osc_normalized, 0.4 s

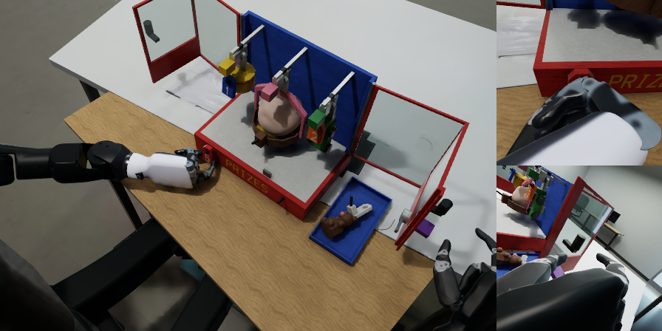R 580 -415 193, 60 80 1, 69 -52 50, 41, tips -22 102 165, -25 162 181, -27 98 112, -47 103 114, -63 103 107. L 483 87 28, 87 -5 -50, -2 -100 6, 29, tips 48 108 158, 49 161 162, 42 111 102, 62 113 95, 78 117 89. Camera 156 -340 821, 40 37 -84, 68 -74 0

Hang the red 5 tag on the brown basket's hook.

[0.000, 0.000, 0.000, 0.000, 0.000, 0.000, -0.30, 0.000, 0.000, 0.000, 0.000, 0.000, 0.000, 0.000, 0.000, 0.000, 0.000, 0.000, 0.000, 0.000, 0.000, 0.000, -0.204, -0.098, 0.078, -0.009, 0.026, -0.002, 0.99, 0.000, 0.000, 0.000, 0.000, 0.000, 0.000, 0.000, 0.000, 0.000, 0.000, 0.000, 0.000, 0.000, 0.000, 0.000]
